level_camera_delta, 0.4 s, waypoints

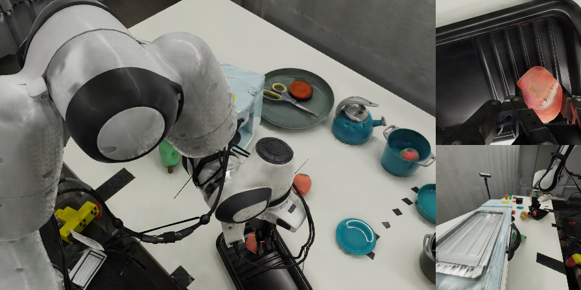R 97 945 462, -1 100 -3, -19 3 98, 41. Camera 982, 0 78 63, 100 0 0

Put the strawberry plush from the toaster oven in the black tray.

R504502502503499499460
